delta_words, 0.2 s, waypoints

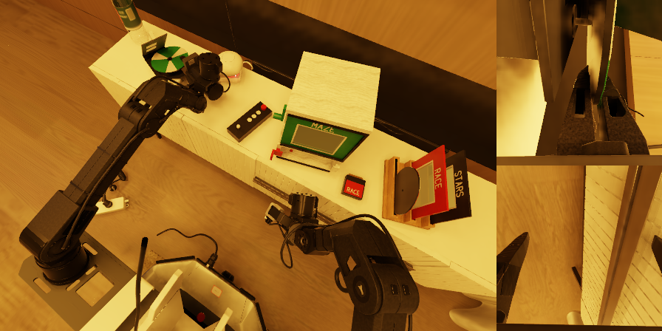R 167 765 120, 22 92 33, 48 -39 79, 101. L -216 577 622, -61 9 79, -6 -100 6, 4. Camera 919, 0 92 38, 100 0 0

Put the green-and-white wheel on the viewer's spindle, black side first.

R tipaway 0 open 1 L left 5 down 3 away 1 tipaway 0 close 4
